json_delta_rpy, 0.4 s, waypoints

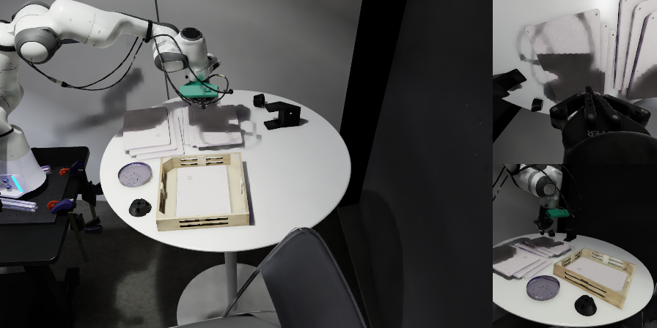R 665 208 105, 3 26 -96, -100 4 -2, 2. Camera 828 -1202 1006, 0 76 -65, 100 0 0

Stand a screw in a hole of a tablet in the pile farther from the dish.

{"arm": {"position": {"x": 100.6, "y": 112.6, "z": 30.3}, "rotation": {"roll": 5.8, "pitch": 1.3, "yaw": -8.2}}}
